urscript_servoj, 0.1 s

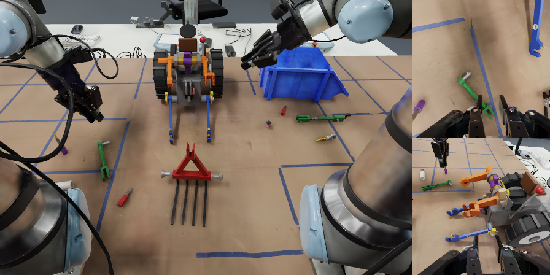R joints 76 -93 123 -124 -41 -96, 498 -150 243, 20 73 -66, 98 -16 13, 27. L joints -73 -85 -128 -65 74 34, 400 275 135, -4 -31 -95, -26 -91 31, 26. Camera -127 -1 562, 71 -5 -70, -5 -100 1
servoj([1.3341, -1.6181, 2.1464, -2.1564, -0.7212, -1.6732]) # right
rq_move(177) # right
servoj([-1.2771, -1.4863, -2.2303, -1.1344, 1.2912, 0.5872]) # left
rq_move(179) # left

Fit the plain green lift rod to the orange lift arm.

servoj([1.2389, -1.8020, 2.2776, -2.1017, -0.9216, -1.5345]) # right
rq_move(178) # right
servoj([-1.3566, -1.6392, -2.1760, -1.1268, 1.4834, -0.0353]) # left
rq_move(178) # left
